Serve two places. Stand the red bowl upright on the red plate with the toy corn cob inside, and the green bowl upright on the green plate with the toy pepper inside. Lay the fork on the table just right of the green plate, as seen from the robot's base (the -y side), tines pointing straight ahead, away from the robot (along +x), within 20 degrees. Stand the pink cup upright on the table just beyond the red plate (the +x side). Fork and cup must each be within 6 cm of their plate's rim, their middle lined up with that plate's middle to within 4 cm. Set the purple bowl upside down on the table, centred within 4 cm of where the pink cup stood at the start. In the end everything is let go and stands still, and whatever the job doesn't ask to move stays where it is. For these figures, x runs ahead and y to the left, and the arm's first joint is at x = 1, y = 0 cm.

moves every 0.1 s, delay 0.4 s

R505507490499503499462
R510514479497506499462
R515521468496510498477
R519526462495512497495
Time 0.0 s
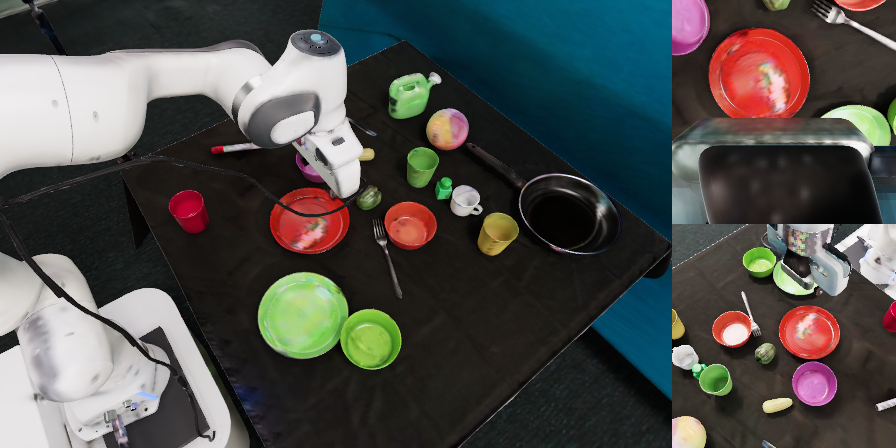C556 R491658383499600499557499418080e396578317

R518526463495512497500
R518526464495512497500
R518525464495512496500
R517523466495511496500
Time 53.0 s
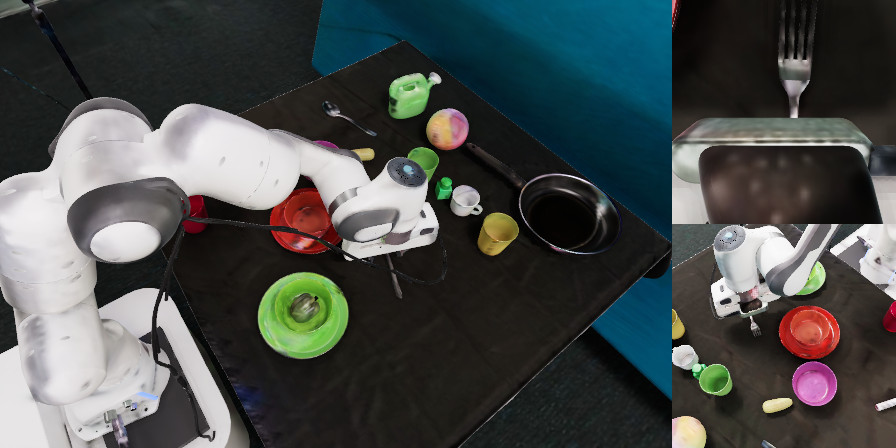C556 R527709367498600498597502522046e434595334

R503509501
R503509501
R503509501
R503509502503500498500
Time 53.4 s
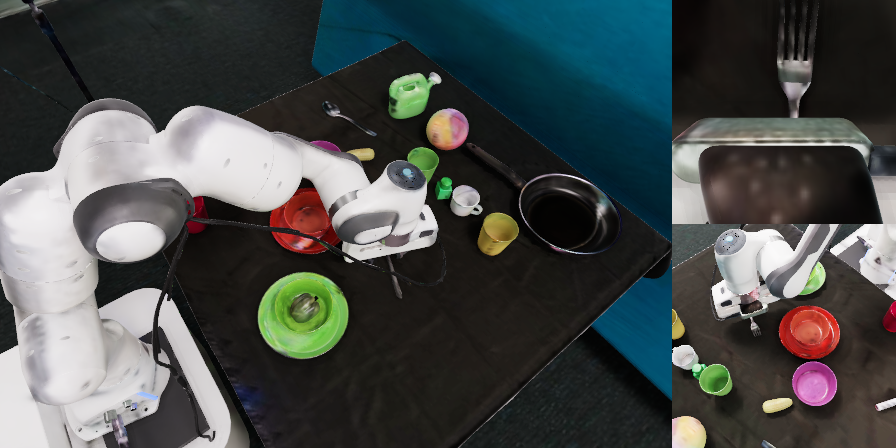C556 R527711366498600498597502523046e435596334

R502510502
R502511501
R501513501
R500500500500500500500
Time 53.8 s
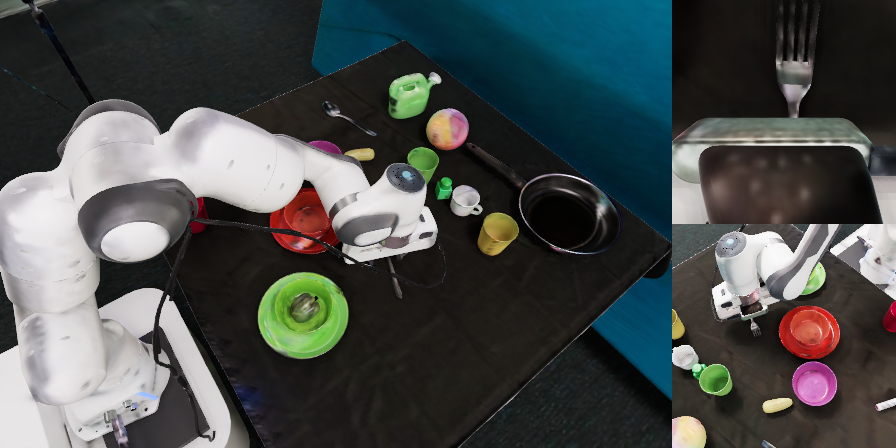C556 R527713366499600498597502523046e436597334

hold
hold
hold
R500501500501500500490
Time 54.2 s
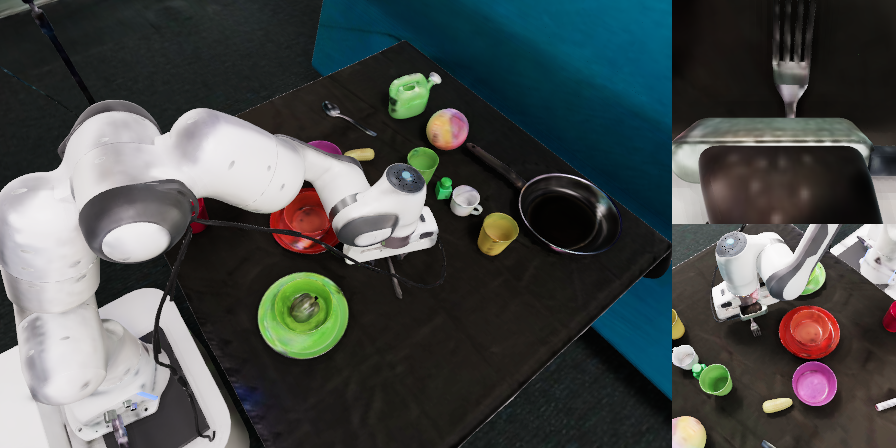C556 R528713367499600498597501523046e436597334

R500501500502500499490
R500501500502500499460
R500501500502500499463
R500501500502500499479
R500501500502500499485
R500501500502500499485
R500501500502500499485
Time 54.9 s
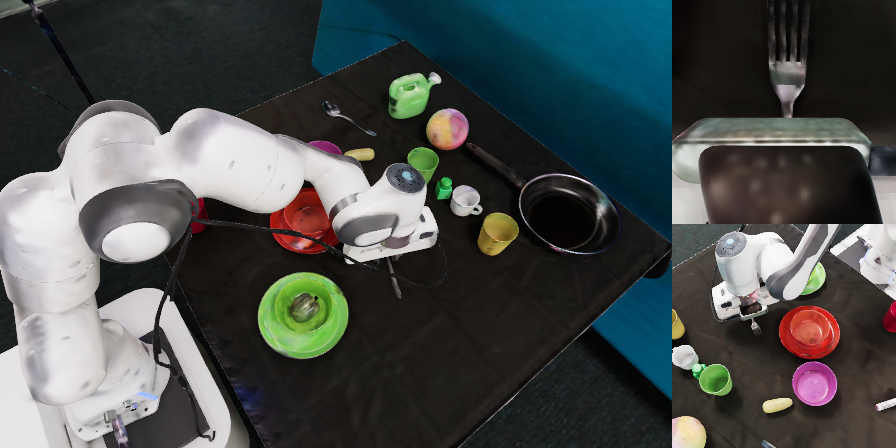C556 R528713367499600498597501523016e436597334

R499490499
R498480499
R498471499
R497463499
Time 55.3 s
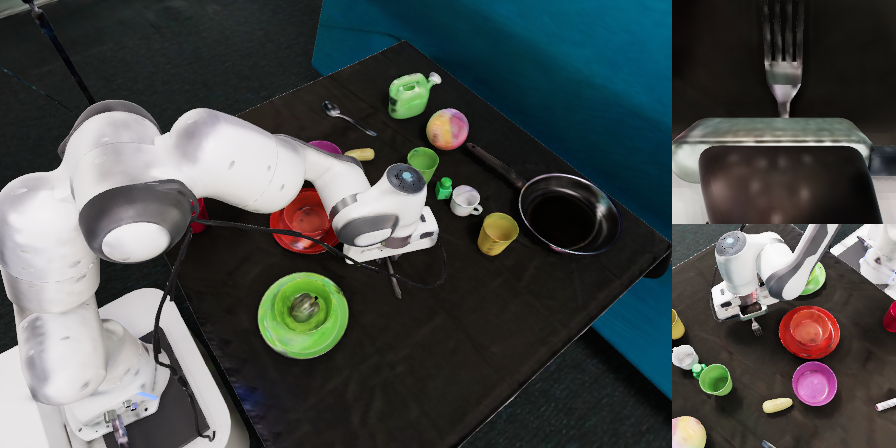C556 R528712367500600500597500523016e436597334

R496468498
R495477498
R495486498
R495493497
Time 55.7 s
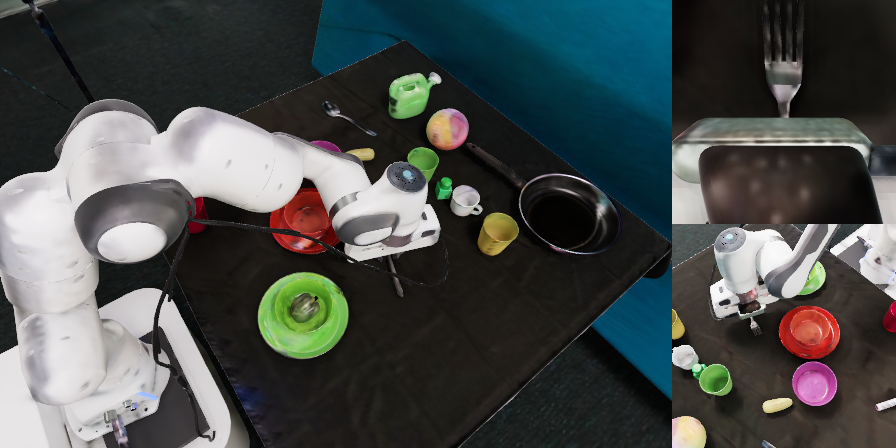C556 R529709367501600501597499523016e434596334

R495495497
R495495497
R495495497
R495495497
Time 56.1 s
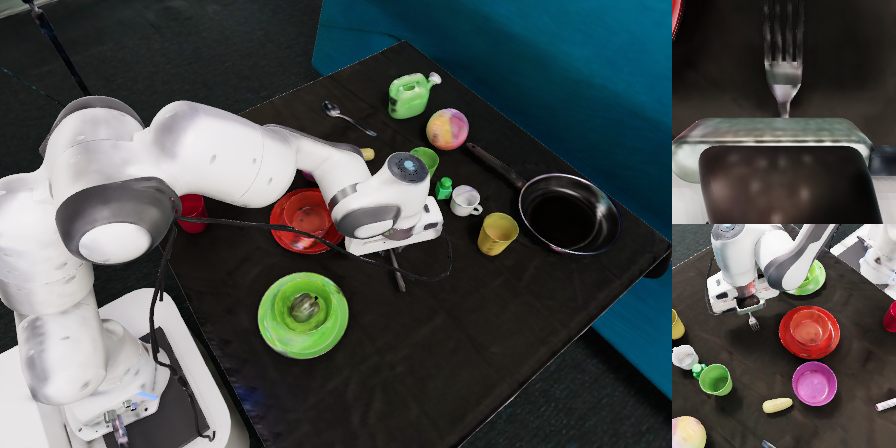C556 R529704367502600501597498523016e432594332

R496495498
R497495498
R498496499
R498497499
R498498499
